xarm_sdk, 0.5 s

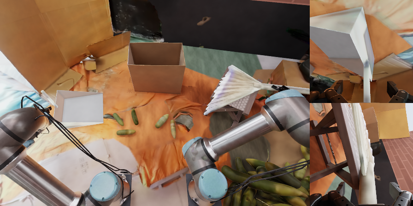R 546 -688 267, 74 66 -16, 23 -1 97, 88. L 495 732 193, 76 -21 -61, 11 98 -19, 88. Camera -105 2 1239, 51 1 -86, -1 -100 -2
right.set_servo_cartesian([545.7, -688.3, 267.2, 99.6, -9.1, 130.2])
right.set_gripper_position(850)
left.set_servo_cartesian([494.7, 731.6, 193.0, -163.1, 50.2, -173.5])
left.set_gripper_position(850)

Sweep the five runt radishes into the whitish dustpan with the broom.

right.set_servo_cartesian([569.0, -691.3, 263.8, 99.6, -9.1, 130.1])
right.set_gripper_position(662)
left.set_servo_cartesian([515.1, 729.1, 182.6, -163.0, 49.8, -173.1])
